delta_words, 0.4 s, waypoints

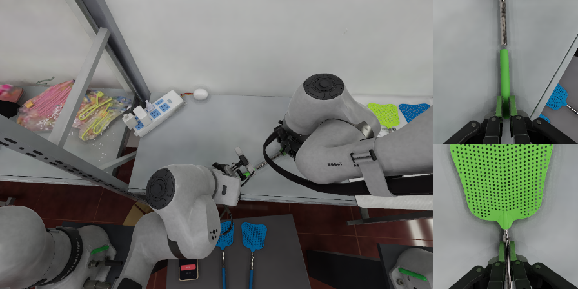R 215 639 268, 7 100 4, 51 0 -86, 9. L 37 638 162, 43 87 26, 52 -1 -85, 12. Camera 654, -3 91 42, 100 3 0

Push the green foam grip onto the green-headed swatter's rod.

R left 2 up 5 tipaway 1 tipright 1 close 8 L right 0 close 12
